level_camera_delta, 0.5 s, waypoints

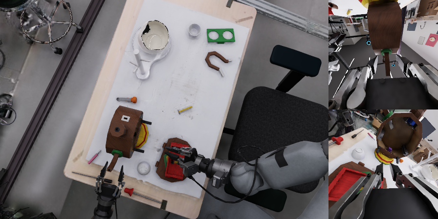R 19 935 -31, -83 45 32, 7 -49 87, 21. L -172 882 -82, 25 -28 93, -97 -1 26, 52. Camera 1037, 1 99 13, 100 -1 0

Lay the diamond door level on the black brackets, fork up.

R582536505443521469501 L500500500500500500501
